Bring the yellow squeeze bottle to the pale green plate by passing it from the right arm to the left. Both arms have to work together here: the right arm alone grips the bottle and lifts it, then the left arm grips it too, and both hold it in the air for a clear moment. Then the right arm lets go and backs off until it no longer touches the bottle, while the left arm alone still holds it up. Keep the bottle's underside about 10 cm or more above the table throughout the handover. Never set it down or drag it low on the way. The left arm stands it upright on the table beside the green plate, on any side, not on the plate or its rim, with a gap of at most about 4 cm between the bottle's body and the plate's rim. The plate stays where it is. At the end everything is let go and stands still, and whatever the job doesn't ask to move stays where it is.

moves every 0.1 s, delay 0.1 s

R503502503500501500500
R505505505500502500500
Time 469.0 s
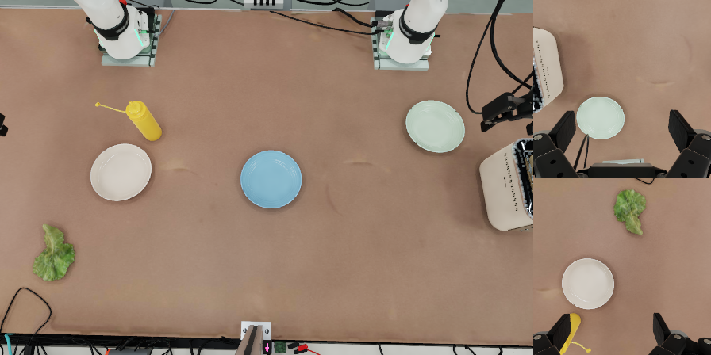C572 R352661327498600498400498506088e362595448 L618654327498600499400498507088e625595447

R513511512500505500500
R519516518500508500500
R527521526499512500500
R531522532498514500500
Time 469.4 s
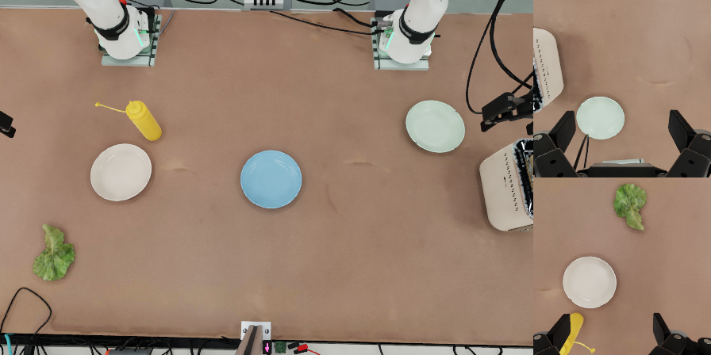C572 R355665329498600500401498510088e362595449 L618654327498600499400498507088e625595447

R531521536498514500500
R530520539498515500500
R529521540497516500500
R528521538497517500500
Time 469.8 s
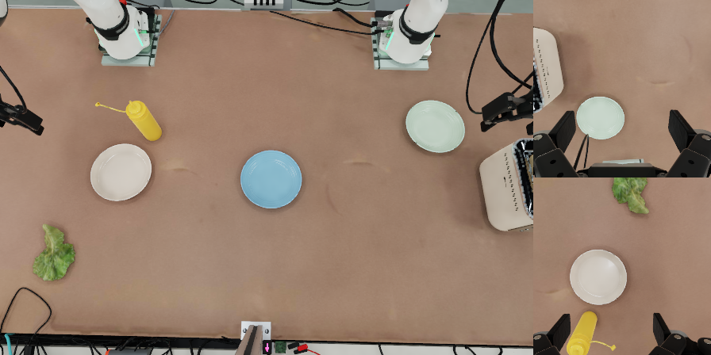C572 R364672336498600501403498524088e363594455 L618654327498600499400498507088e625595447

R528522538497518500500
R529522538497518499500
R529521536497518499500
R530521537497518499500
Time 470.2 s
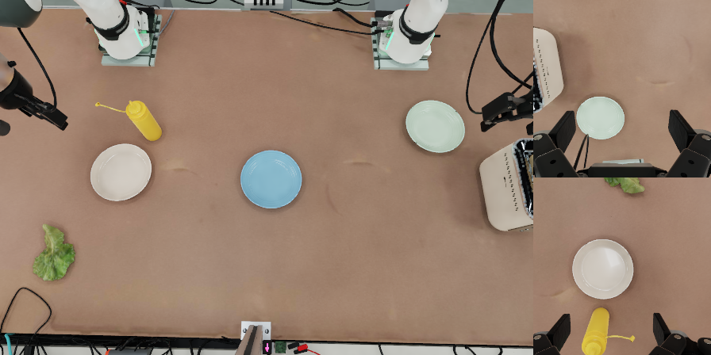C572 R372680345497600501409497540088e364593462 L618654327498600499400498507088e625595447

R532521537497519498500
R531520536497518498500
R531521536497518497500
R531521536497519497500
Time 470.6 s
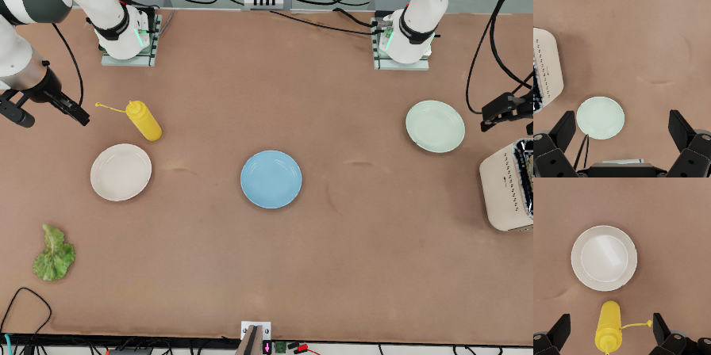C572 R380688353497600502417497556088e365593468 L618654327498600499400498507088e625595447

R530520535497518497500
R530520536497518498500
R530520535497517498500
R528518533497516498500
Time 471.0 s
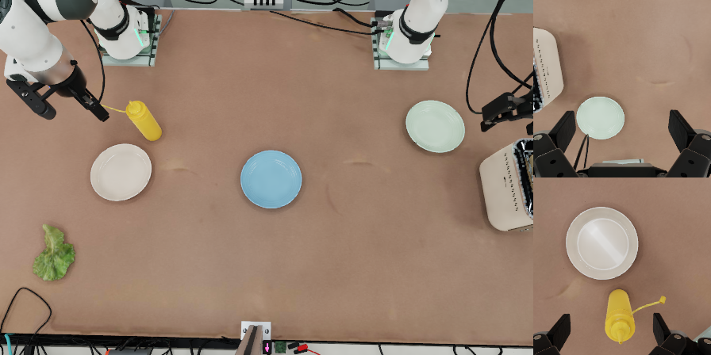C572 R389696362498600502428497569088e366593473 L618654327498600499400498507088e625595447

R520511526497512498500
R517508522497510498500
R515506519497509498500
R515505517497508498500
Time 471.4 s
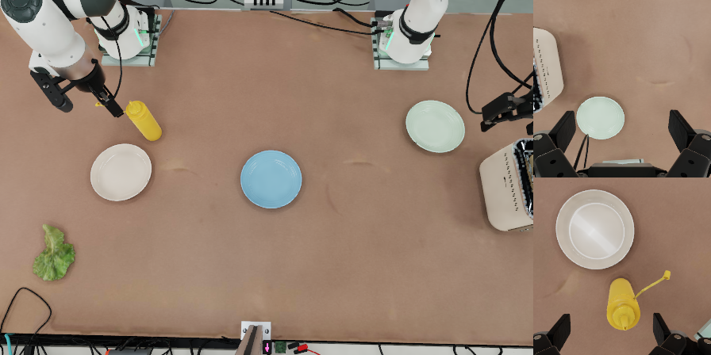C572 R395701369498600502436497576088e367594477 L618654327498600499400498507088e625595447

R511502514497506498500
R510501513497505498500
R509500512497505498500
R509500512497505498500
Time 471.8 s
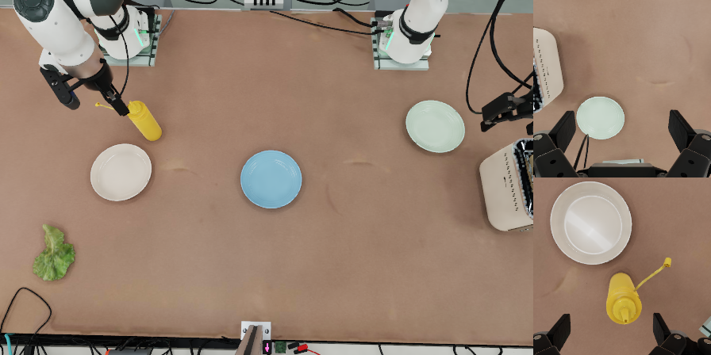C572 R397704371498600502439497579088e367594478 L618654327498600499400498507088e625595447

R510500512497505498500
R508499511497504498500
R508499511497504498500
R507499511497504498500
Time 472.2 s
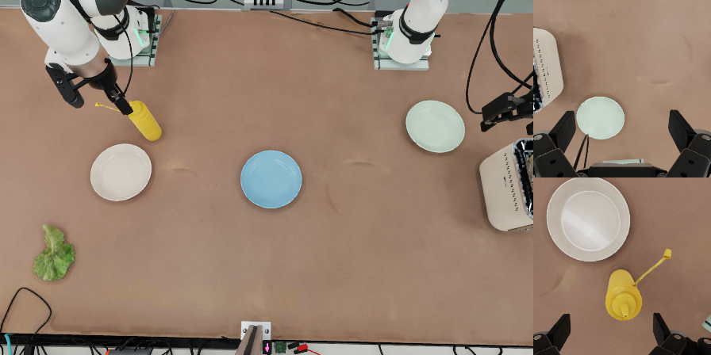C572 R399706373498600502441497581088e367594479 L618654327498600499400498507088e625595447

R507498510497504498500
R506497509497503498500
R505496507497503498500
R504495506497502498500
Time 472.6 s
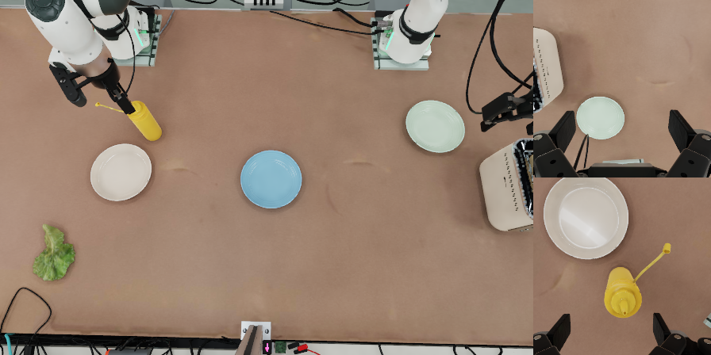C572 R400707374499600503443497582088e367594479 L618654327498600499400498507088e625595447

R504494506497502498500
R503494506497502498500
R503494506497502498500
R502495506497502499500
R501496505
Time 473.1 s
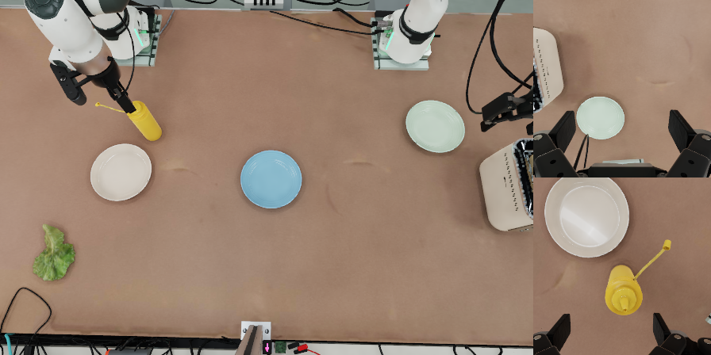C572 R401706375500600501444499583088e367594481 L618654327498600499400498507088e625595447

R500498503
hold
hold
R501502497
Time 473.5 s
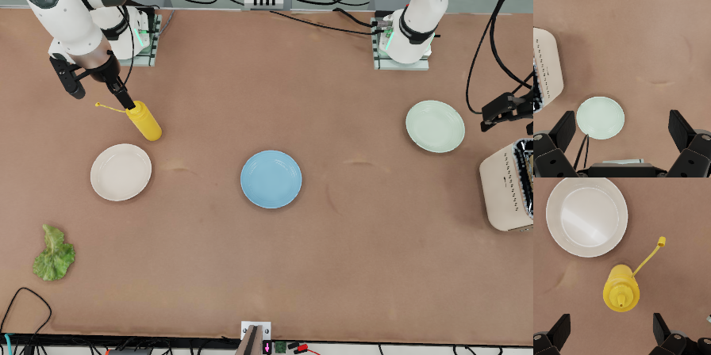C572 R401705376500600499444501583088e367595485 L618654327498600499400498507088e625595447

R501502497
R501502497
R501502497
R501502497
R501502497
R501502497
R501501497
R501501497
R501500497
R501499498
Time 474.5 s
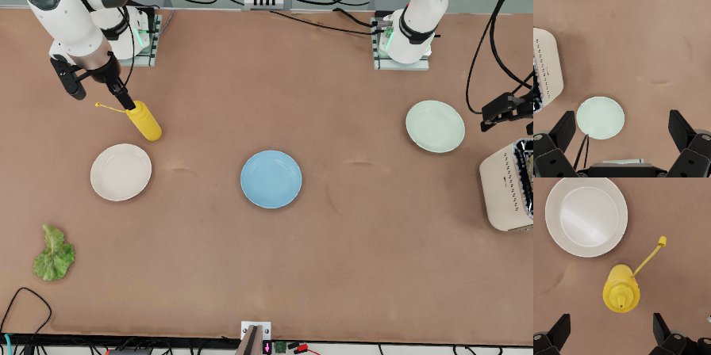C572 R401706376500600499444501583088e367595484 L618654327498600499400498507088e625595447

R500498498
R500498499
hold
hold
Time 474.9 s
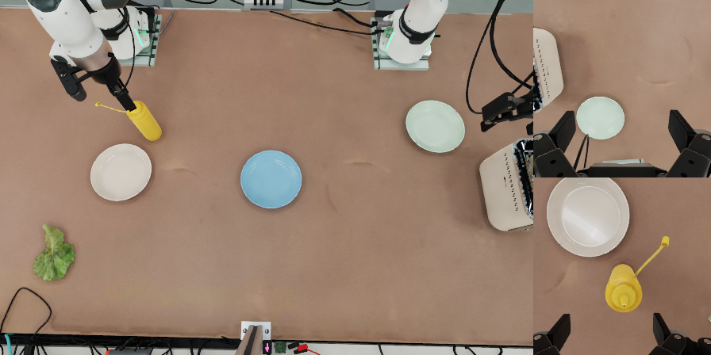C572 R401705375500600499444501583088e367595483 L618654327498600499400498507088e625595447

R498500501
R498500501
R498504503
R497507504
R496518506
R494529509
R494540509
R494544509
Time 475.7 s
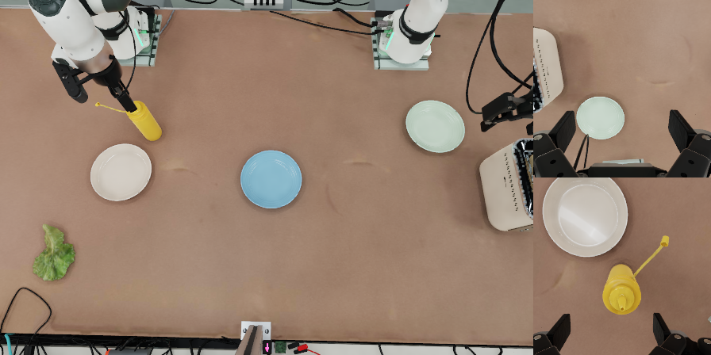C572 R401709376500600500445500583088e367595481 L618654327498600499400498507088e625595447

R496535507
R499531506
R500525504
R501523503
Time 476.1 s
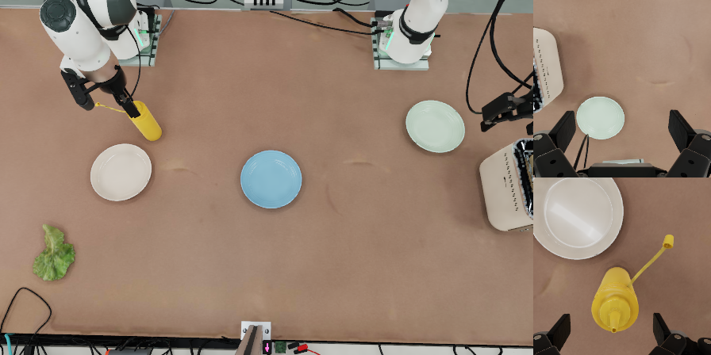C572 R399719378500600501445499584088e368594477 L618654327498600499400498507088e625595447

R501517503
R500516503
R500514503
R499514503
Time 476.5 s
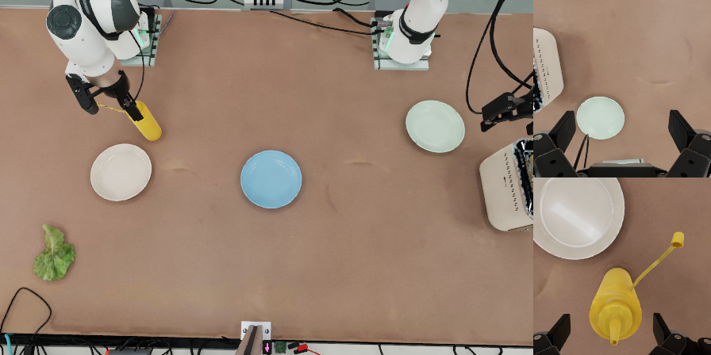C572 R400723378501600501445499583088e368594474 L618654327498600499400498507088e625595447

R499514504
R499514504
R499514504
R499513503
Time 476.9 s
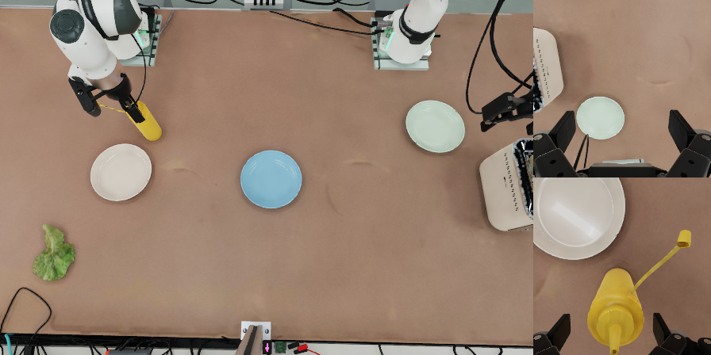C572 R400726378501600501445499583088e369593471 L618654327498600499400498507088e625595447

R498510503
R498507503
R498505503
R498504503
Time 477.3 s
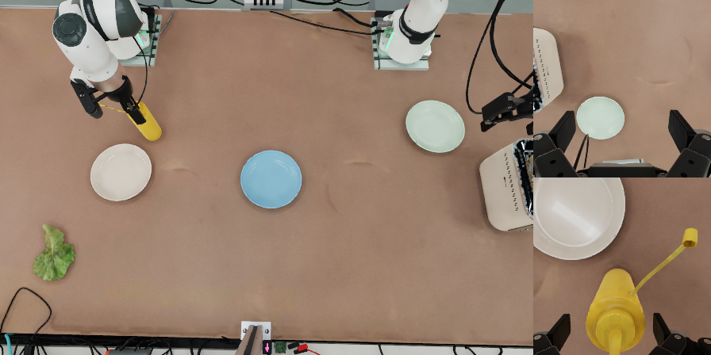C572 R400728378501600501445499584088e369593470 L618654327498600499400498507088e625595447

R498503503
R498503504
R498502503
R498500502
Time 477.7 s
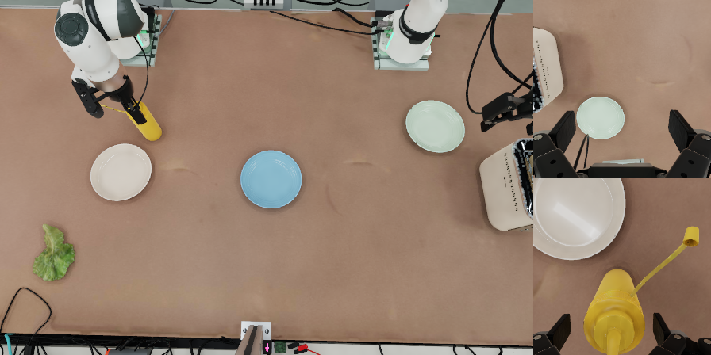C572 R400729378501600500445500583088e369593470 L618654327498600499400498507088e625595447

R498498501
R499497500
R499497500
R499497500
R499497500
R499497500
R499497500
R499497501
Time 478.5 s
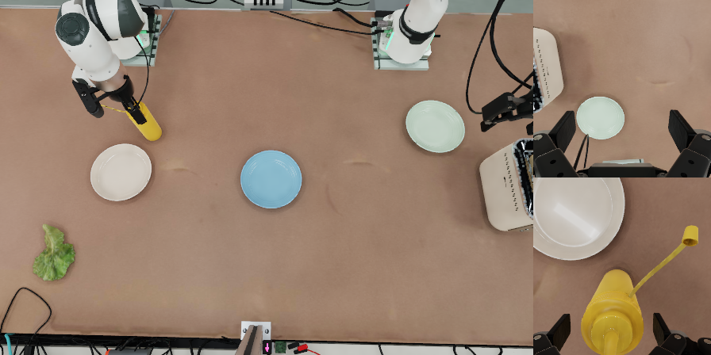C572 R400730378500600500445500583088e369593470 L618654327498600499400498507088e625595447

R499498501
R499499502
R499500502
R499501502
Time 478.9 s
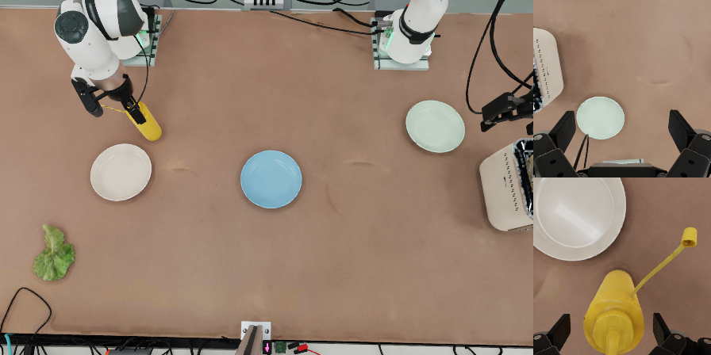C572 R400729378500600499445501583088e369593471 L618654327498600499400498507088e625595447

R499501502
hold
hold
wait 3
R500499499500500500460
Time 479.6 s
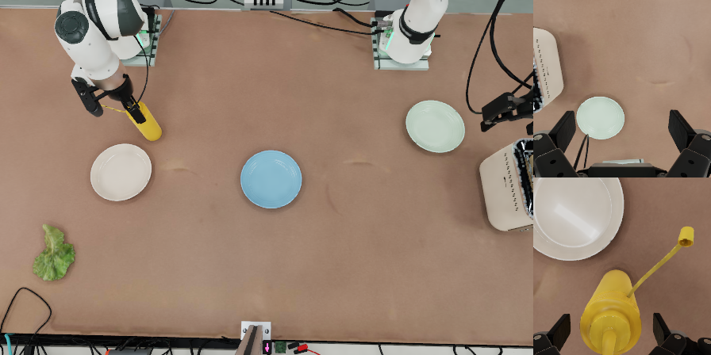C572 R399729379500600500445500583088e369593471 L618654327498600499400498507088e625595447

R500498499500500500460
R501498499500500500460 L496502502501499501500
R501498499500500500460 L492504503501498501500
R501499499500500500460 L480511508504494503500
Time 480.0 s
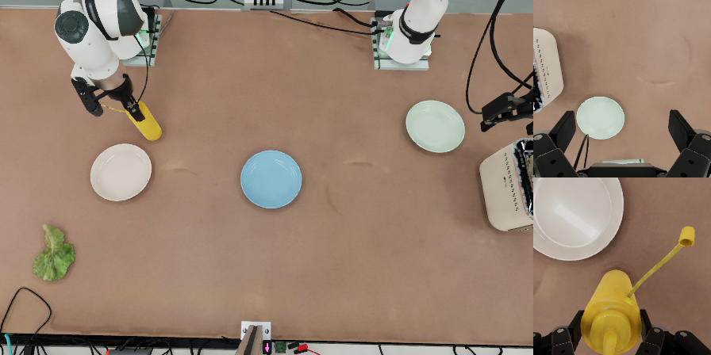C572 R399729379500600500445500583062e369593471 L618654327498600499400498507088e625595447

R501499499500500500460 L467517513506491505500
R501499499500500500460 L461520516508490506500
R501496499 L458522518509489507500
R501493499 L457522519510487508500
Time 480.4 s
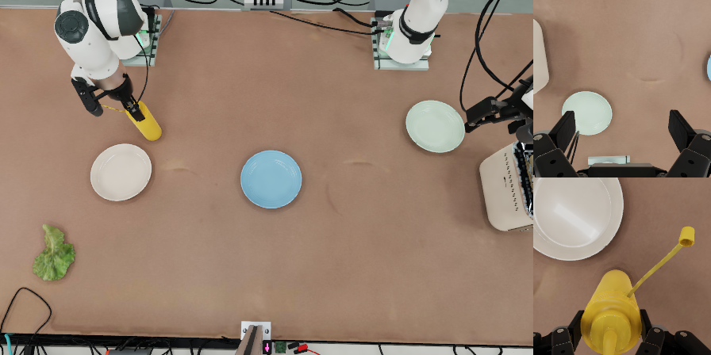C572 R399729379500600500445500583062e369593471 L611659330495600504400495500088e624595446

R501490499 L458521520510487508500
R501479498 L458521520511486509500
R502469498 L457521521511485509500
R502458497500498499490 L457521521512485509500
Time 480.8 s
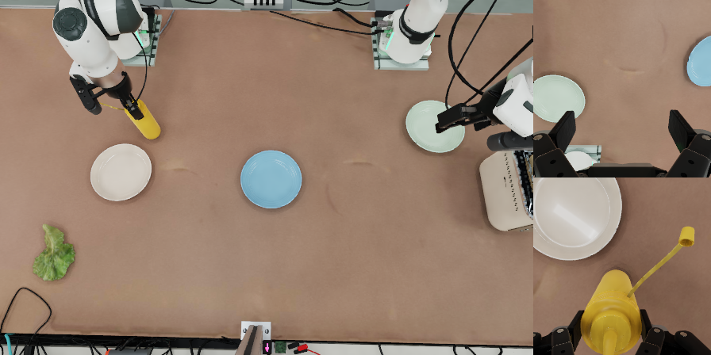C572 R399726379499600500445500583062e369594474 L599666334485598512402487486088e623595445

R503452497499496499490 L457521521512484509500
R506449496499492499490 L457521520512484509500
R510450497500488498490 L457521519512484509500
R517453496500485498490 L456521518512483510500
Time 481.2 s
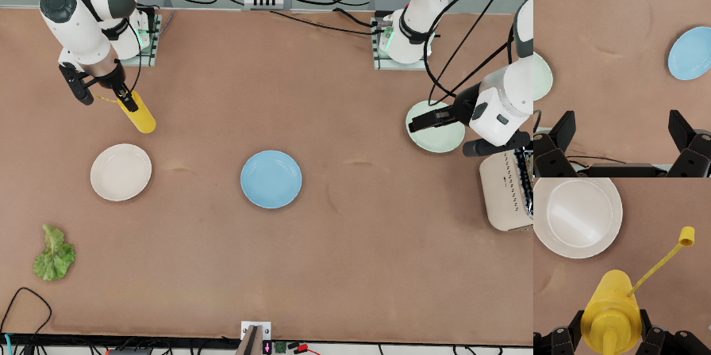C572 R399713379498600500442499582062e368595482 L587672340474594520407481470088e623596444

R524457495500483498490 L456521517512483510500
R532464494501482498490 L456522516512482510500
R538470493501481498490 L456522516512482510500
R543478492501480499490 L456522515511482509500
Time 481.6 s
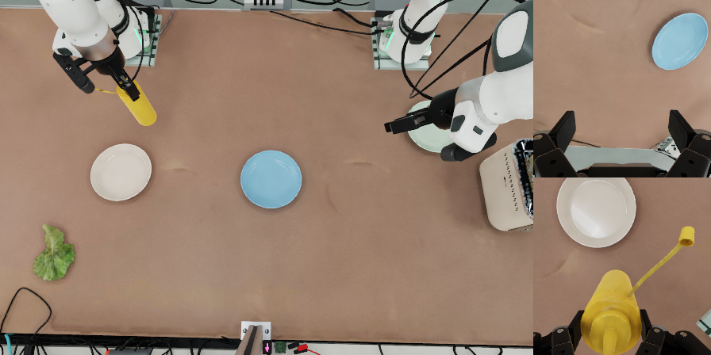C572 R405700379499600499432500573062e367596487 L574679345461588527415477452088e622596442

R547486490501480499490 L456522516511482509500
R551494489502479499490 L456522516512482509500
R554501487503479499490 L456522517512481509500
R555506485504478500490 L457522516512481509500
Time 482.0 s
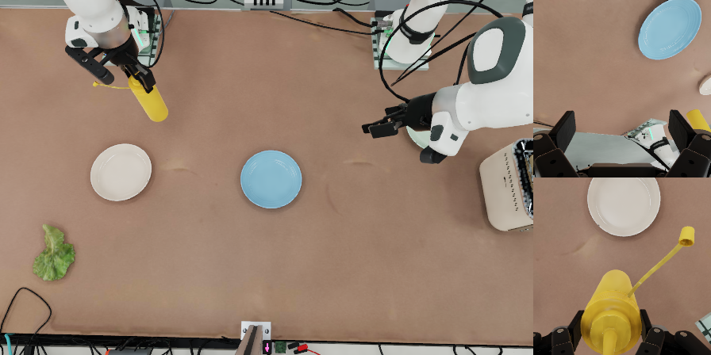C572 R417693380500600496420502560062e366596486 L562685349448580530427476436088e621596442

R556509484504478500490 L457522516512481509500
R556509483504478500490 L458522516512482509500
R557509483504478499490 L458522516512482509500
R557509483503478499490 L458522516511482509500
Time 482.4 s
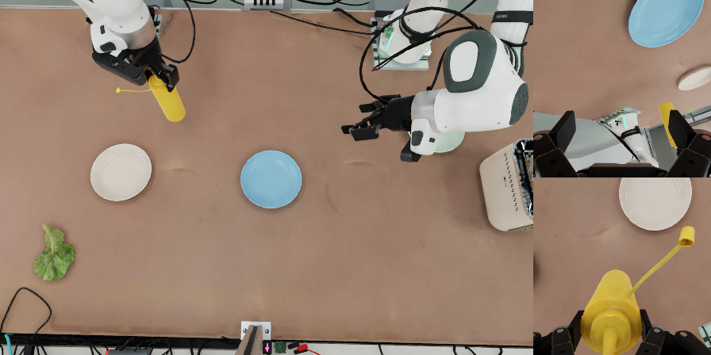C572 R429693379499600497411501546062e368594480 L551691353437572530440478423088e620596441

R558509483503478499490 L458522516511482508500
R558509483503478499490 L458522516511483508500
R559509483503478499490 L459521517511483507500
R560510483503478499490 L459522516511484507500
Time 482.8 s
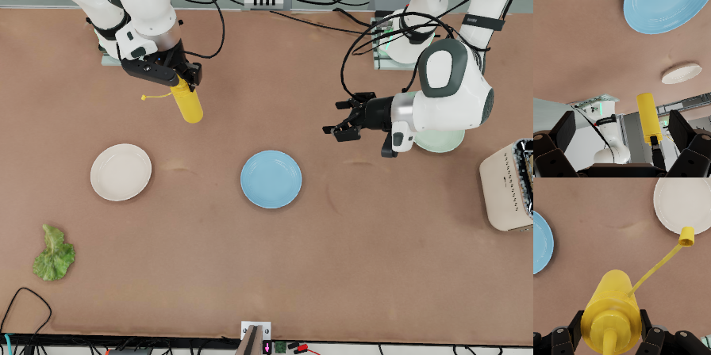C572 R444693378499600497403500526062e371594469 L537698359424560525457483411088e618597441

R560510483503478499490 L459522516511484507500
R559511484504479500490 L460522515511485507500
R560511485504480500490 L461522514510486506500
R561512485504480500490 L463521514509487506500
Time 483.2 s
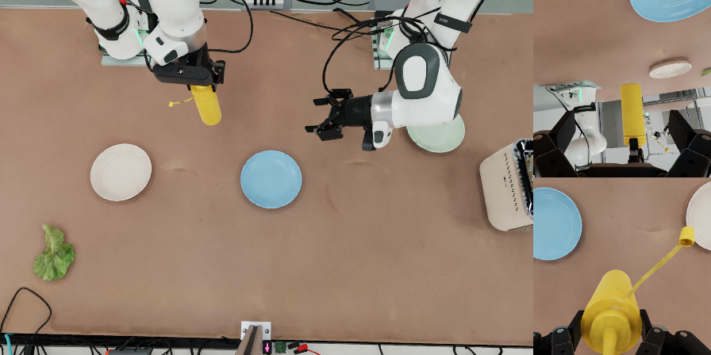C572 R458692376499600497400500507062e376594460 L524705363416551520472491404088e616598439

R560512485504481499490 L466520512507489505500
R559513486504482499490 L471517511505491504500
R558513486504483499490 L476515509504492504500
R555514486504484500490 L481511506502494503500
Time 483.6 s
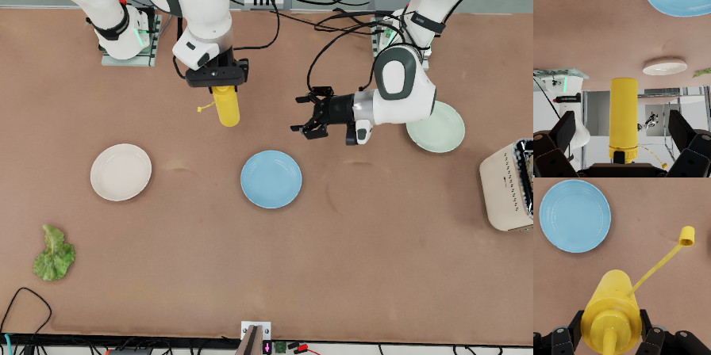C572 R472692375500600497400499491062e381597450 L514710367412545515483499401088e613599436

R553514487504486500490 L485509505502495502500
R547515488504490500490 L490506502500496501500
R543515488504493499490 L494503501
R535516489504496499490 L497501500
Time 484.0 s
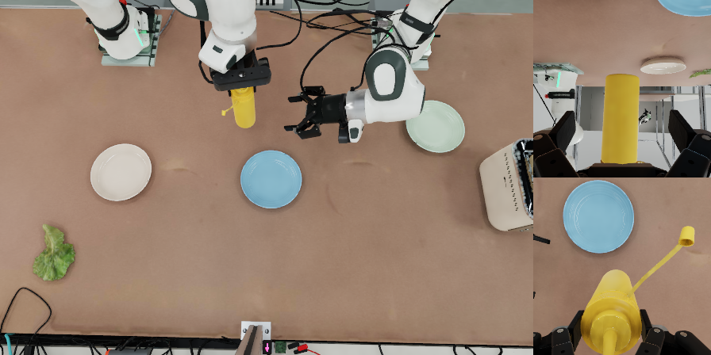C572 R484692373500600497402499480062e386601442 L510713369410542512487501401088e611600434

R530515490504497499490 L498500500
R523516492503498500490 L495500500
R518516493503498500490 L492500501
R514516494 L483500503
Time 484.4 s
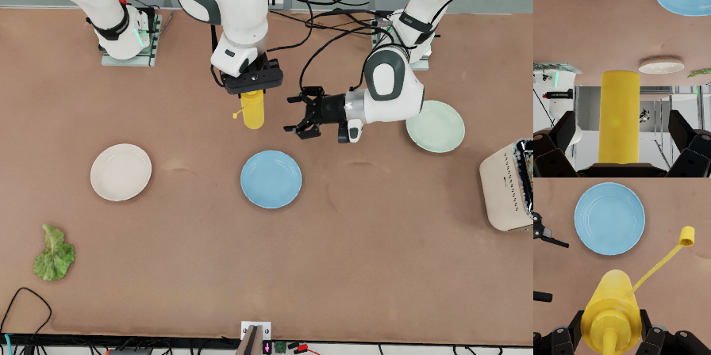C572 R489691372500600498402500478062e389603437 L510713369410542511488501401088e611601434

R512516494 L475500504
R511516494 L467500504
R511516494 L464500502
R511517495 L470501499
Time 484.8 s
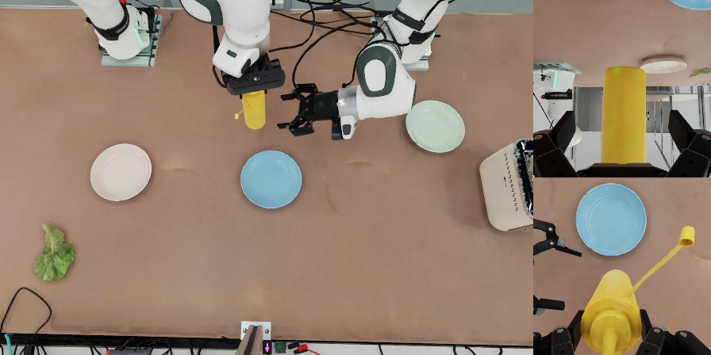C572 R490691372500600498403500478062e390604436 L504713371410543511488500401088e609601434

R508516497 L474501497
R505512498 L477501495
R502507499 L479500495
L480500496
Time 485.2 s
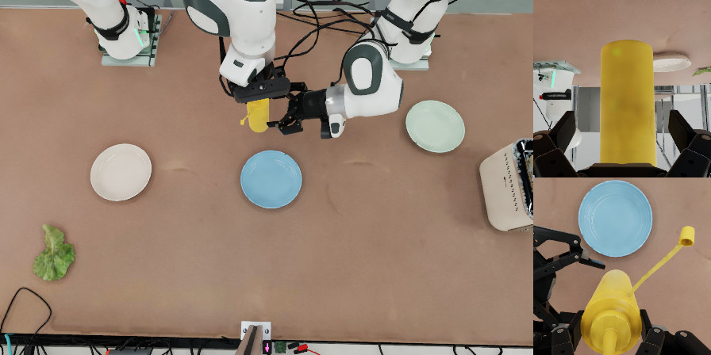C572 R493696371500600501403500477062e392606433 L498713372410543511487500401088e607602432

R498496501 L482499497
R497495502 L483499497
R496496502 L485499497
R496498502 L486499496
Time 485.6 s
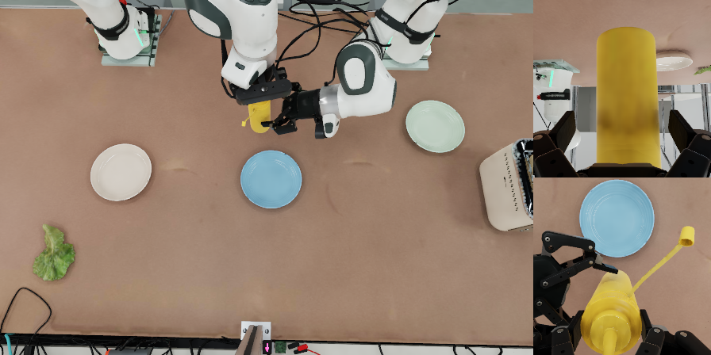C572 R494696370501600501403501477062e393607432 L494713372410543511487499401088e605603431

R495498501 L485499497
R495498501 L488499496
R495498501 L490499496
R496499501 L492499496
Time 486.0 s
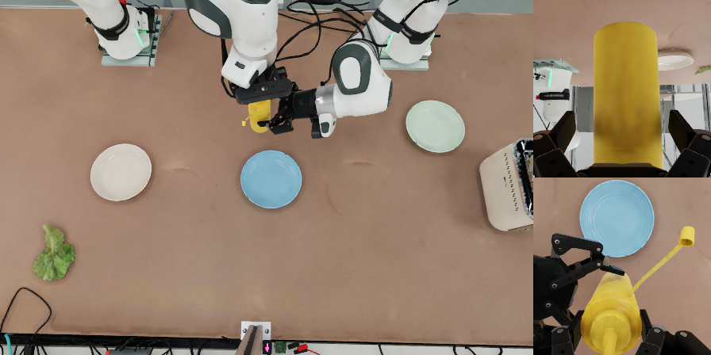C572 R494696370500600501403501477062e393607432 L491713372410543511487499401088e605604431

R496500502 L494499496
R497502502 L494499496
R498503502 L495499497
R499502501 L496499498
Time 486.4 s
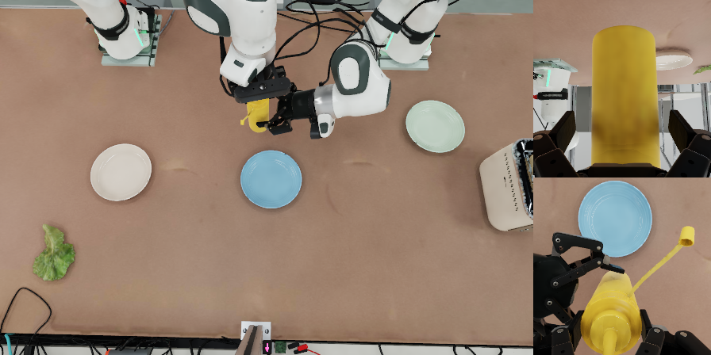C572 R493695371500600500403500477062e392606433 L491713371410542511488499401088e604604430

L498500499
hold
R502500499
R503500499
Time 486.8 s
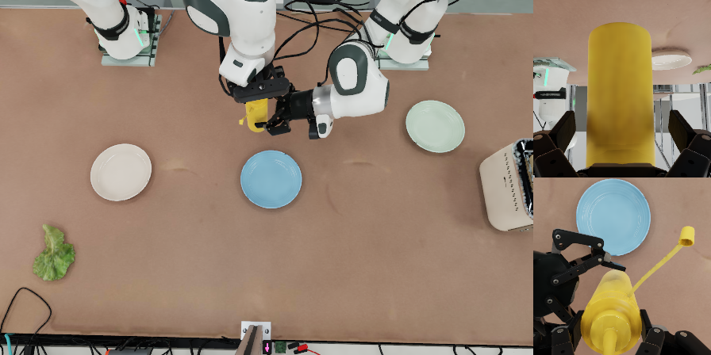C572 R492696371499600500403499477062e392606433 L490713371410542510489500401088e604604430

R502500500
hold
hold
hold
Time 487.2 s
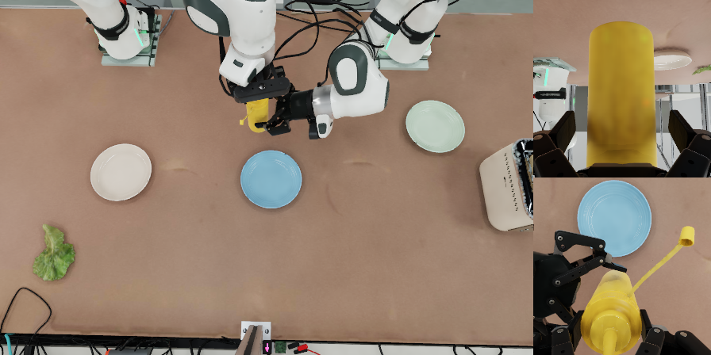C572 R493695371500600500403500477062e392606433 L490713371410542510489500401088e604604430

hold
L501499500500500500460
L501499500500500500460
L501499500500500500460
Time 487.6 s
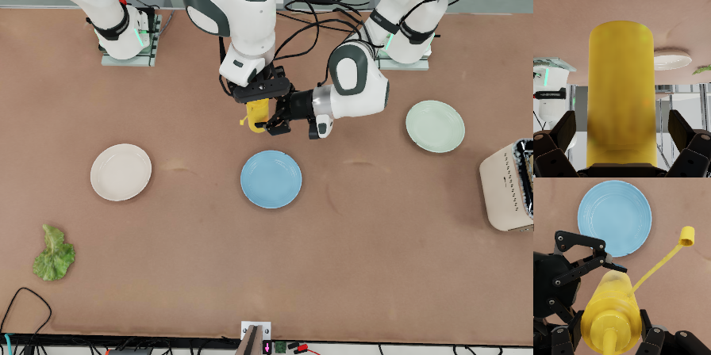C572 R493696371500600500403500477062e392606433 L490713371410542510489500401079e604604430

L501499500500500500460
L501499500500500500460
L501499500500500500460
L501499500500500500460
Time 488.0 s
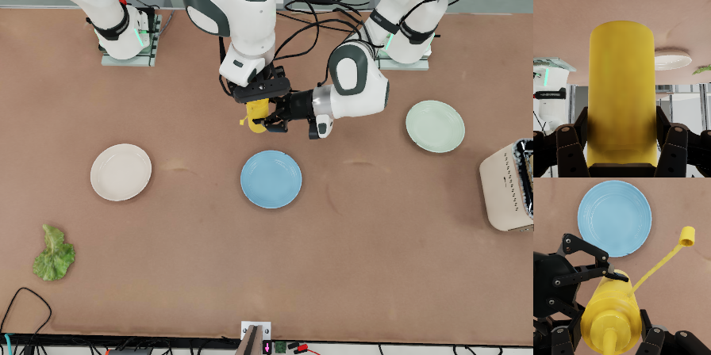C572 R493696371500600500403500477062e392606433 L490713371410542510489500401062e604604430

hold
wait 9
R501499500500500500526
R501499500500500500526
R501499500500500500526
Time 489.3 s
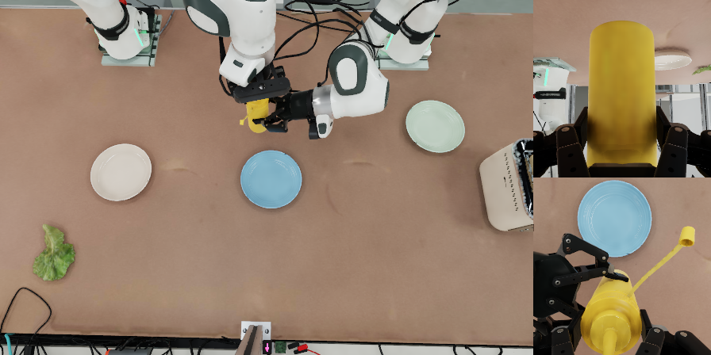C572 R493696371500600500403500477065e392606433 L490713371410542510489500401062e604604430

R500499500500500500520
R500495500500500500508
R500492500 L500499502
R500478500 L499499502
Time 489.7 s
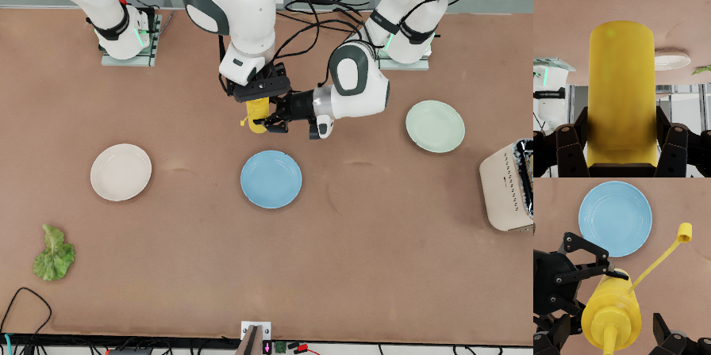C572 R493695371501600500403501477088e392606434 L490713371410542510489500401062e604604430

R499464500 L499499502
R499457500 L499499502
R494453501 L503499502
R489453502 L507500501
